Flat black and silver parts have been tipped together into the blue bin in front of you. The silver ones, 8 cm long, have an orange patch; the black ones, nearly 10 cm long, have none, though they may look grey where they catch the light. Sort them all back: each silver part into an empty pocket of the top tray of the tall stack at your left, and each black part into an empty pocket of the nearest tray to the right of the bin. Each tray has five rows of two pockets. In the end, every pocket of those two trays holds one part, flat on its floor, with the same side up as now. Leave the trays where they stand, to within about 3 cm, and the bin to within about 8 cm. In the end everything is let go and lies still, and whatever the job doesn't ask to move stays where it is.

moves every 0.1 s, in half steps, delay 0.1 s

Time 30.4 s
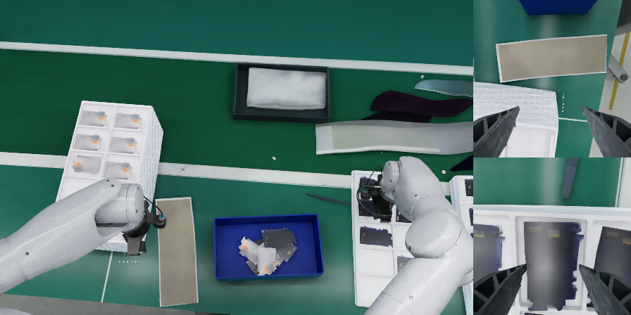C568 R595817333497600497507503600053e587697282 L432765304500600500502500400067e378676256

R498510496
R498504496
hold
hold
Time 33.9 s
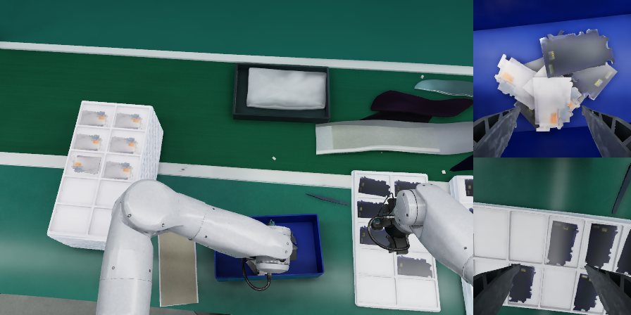C568 R592788308500600500498500600067e602674250 L512808295498600508600502494064e445705303

L501546492e491570491
L501536486
L501524494
L500512500e493528495
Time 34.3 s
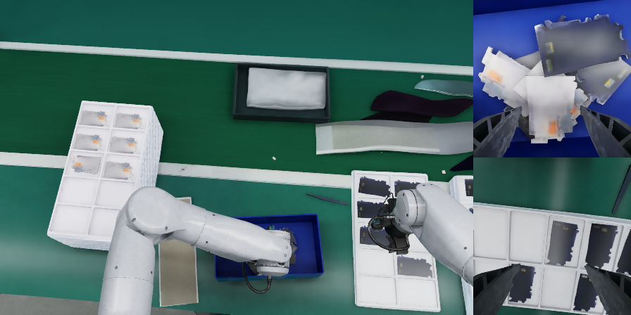C568 R592788308500600500498500600067e602674250 L512816294498600508600503495062e444714302

L502506498e493522495
L501502494
hold
hold
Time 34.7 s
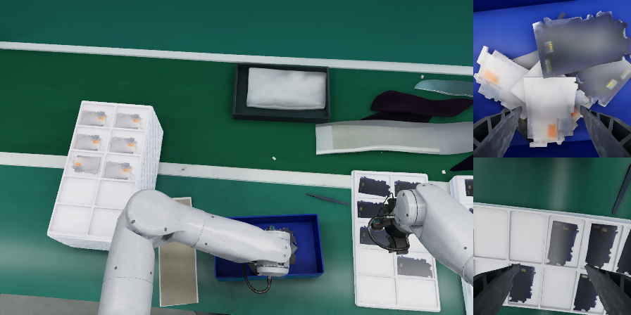C568 R592788308500600500498500600067e602674250 L512816294498600508600502494062e444717301

L500500500500498500480
L500500500500498500480
L500500500500500500489
L500500500500500500492e494514497
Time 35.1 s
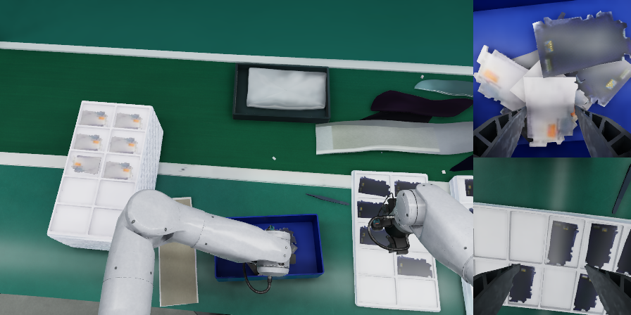C568 R592788308500600500498500600067e602674250 L512816294498600508600502495051e444717301

L500500500500500500492e494514497
L500502498500500500492
hold
hold
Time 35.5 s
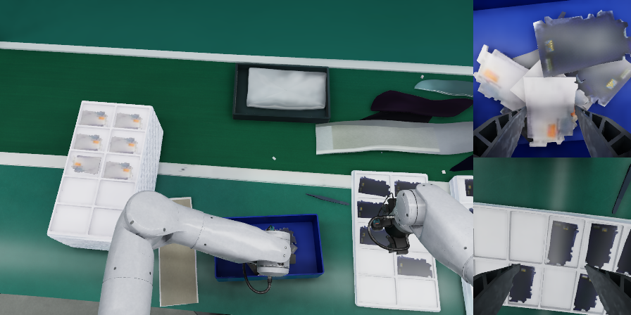C568 R592788308500600500498500600067e602674250 L512816294498600508600502495051e443718301

L500492502
L500486500
L500474504
L497464508e482496502
L484446520500504500490e466484503
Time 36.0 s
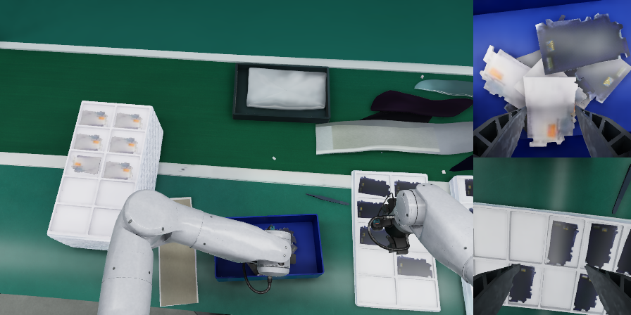C568 R592788308500600500498500600067e602674250 L512812294497600508600503494051e441716301

L472434523498508500490
L447420537500518500490
L426414545500526500490
L404418551500530502490
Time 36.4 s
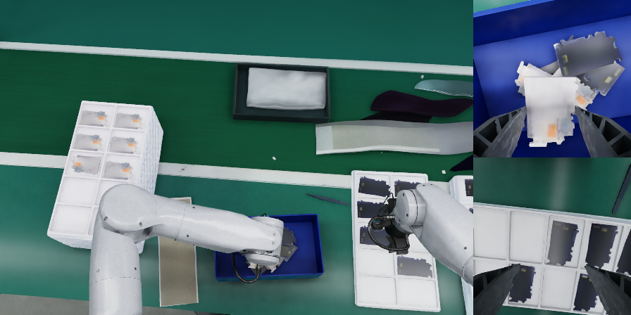C568 R592788308500600500498500600067e602674250 L504800298498600506599503483051e431709301

L396422550500532502490
L390428546500534502490
L386432547500536500490
L380440547500536500490
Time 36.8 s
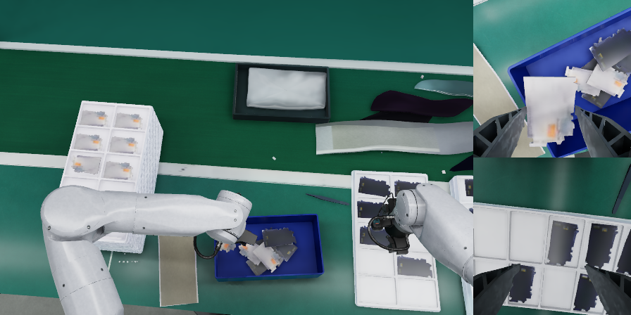C568 R592788308500600500498500600067e602674250 L480783308498600505589504454050e408696294

L378446546498536502490e405456430
L378450544498536502490e415466426
L374450546500538502490
L372456544500538500490
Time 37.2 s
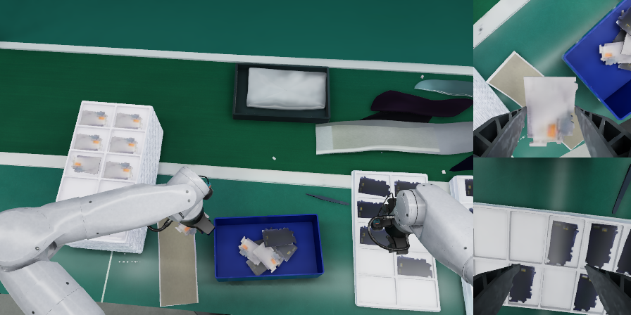C568 R592788308500600500498500600067e602674250 L459775315500600503574502433050e394686283

L338450549499548506490e509328419
L298442553497558510490e497360408
L266438550493566513490e495380406
L239440544487574515490e496400412
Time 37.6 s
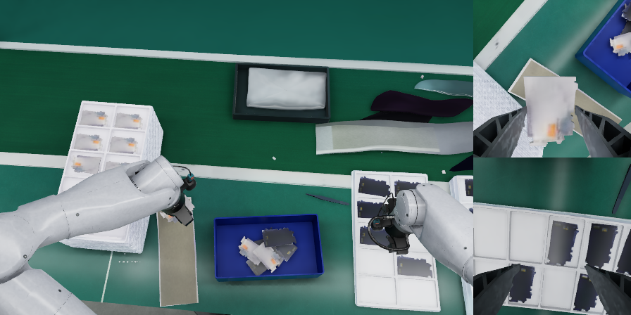C568 R592788308500600500498500600067e602674250 L448771324505600508560504420050e393670275

L216442534484580520490e493422422
L197452524482586524490e488450437
L192462515480584526490e484478455
L214486509480574526490e480508482
